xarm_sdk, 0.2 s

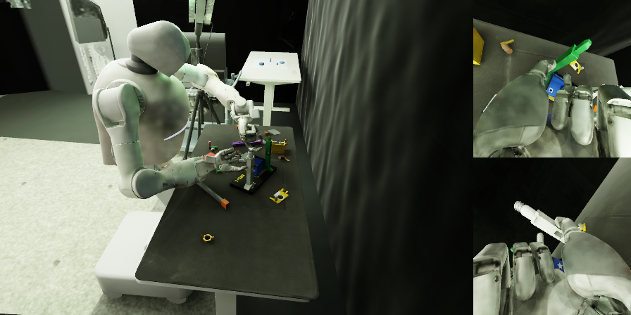R 441 -71 144, 80 -47 36, -40 -88 -25, 42, tips -55 -69 198, -53 -120 197, -28 -80 96, -7 -84 89, 10 -90 78. L 509 78 149, 85 -40 -35, -48 -85 -20, 31, tips -44 74 195, -42 112 194, -26 77 97, -6 79 93, 13 85 83. Camera 473 -1095 816, -6 84 -53, 100 7 0
right.set_servo_cartesian([440.8, -70.7, 144.2, -34.2, -64.0, -173.2])
right.set_gripper_position(374)
right.move_thumb(-55.3, -69.3, 197.7)
right.move_index(-52.9, -119.8, 197.0)
right.move_middle(-27.6, -79.5, 96.2)
right.move_ring(-7.1, -83.6, 88.9)
right.move_little(10.0, -90.1, 78.5)
left.set_servo_cartesian([509.1, 78.3, 148.6, -149.8, -66.2, -57.4])
left.set_gripper_position(264)
left.move_thumb(-44.1, 74.1, 194.8)
left.move_index(-42.4, 112.3, 194.4)
left.move_middle(-25.5, 77.0, 97.0)
left.move_ring(-6.1, 78.6, 92.8)
left.move_little(12.9, 84.8, 83.4)

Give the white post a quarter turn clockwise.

right.set_servo_cartesian([436.9, -69.4, 145.1, -34.3, -63.9, -173.2])
right.set_gripper_position(395)
right.move_thumb(-55.2, -69.5, 197.7)
right.move_index(-52.8, -119.6, 197.0)
left.set_gripper_position(288)
left.move_thumb(-44.1, 74.2, 194.8)
left.move_index(-42.3, 112.1, 194.3)
left.move_little(12.9, 84.9, 83.3)
